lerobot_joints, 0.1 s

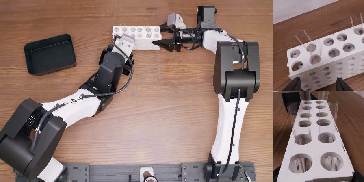R joints 0 141 89 -8 -79 -58, 476 -78 72, 9 98 -15, 100 -9 -1, 52. L joints -33 101 42 32 -19 4, 411 41 128, 88 -20 -43, -30 -93 -20, 36. Camera 44 -11 906, 26 1 -97, -1 -100 -1
{"right_j1.pos": -0.4, "right_j2.pos": 141.2, "right_j3.pos": 89.3, "right_j4.pos": -7.7, "right_j5.pos": -79.5, "right_j6.pos": -58.4, "right_grip.pos": 54, "left_j1.pos": -33.1, "left_j2.pos": 100.5, "left_j3.pos": 42.2, "left_j4.pos": 31.9, "left_j5.pos": -19.1, "left_j6.pos": 4.1, "left_grip.pos": 37}

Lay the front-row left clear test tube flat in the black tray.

{"right_j1.pos": -0.4, "right_j2.pos": 141.2, "right_j3.pos": 89.3, "right_j4.pos": -7.7, "right_j5.pos": -79.5, "right_j6.pos": -58.4, "right_grip.pos": 12, "left_j1.pos": -33.4, "left_j2.pos": 101.0, "left_j3.pos": 43.6, "left_j4.pos": 33.2, "left_j5.pos": -19.9, "left_j6.pos": 5.1, "left_grip.pos": 38}
